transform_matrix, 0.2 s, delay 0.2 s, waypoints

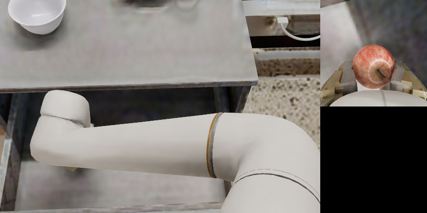R 574 185 -157, 32 14 -94, 91 -32 26, 79. Camera 168 0 678, 52 -1 -85, -2 -100 0
matrix: 0.260 0.911 0.320 0.574 0.939 -0.316 0.138 0.185 0.227 0.264 -0.937 -0.157; gripper: 0.079

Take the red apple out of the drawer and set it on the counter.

matrix: 0.258 0.908 0.331 0.542 0.938 -0.317 0.139 0.159 0.232 0.275 -0.933 -0.039; gripper: 0.039
